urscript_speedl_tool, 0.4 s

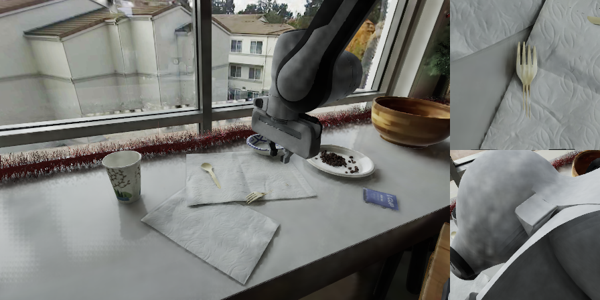R 146 285 531, 0 100 0, -53 0 85, 29. Camera 405, 1 46 89, 100 -2 0

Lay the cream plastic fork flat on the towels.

speedl(in_tool([0.028, 0.004, 0.102, 0.00, 0.00, 0.00]), a=5)
rq_move(154)
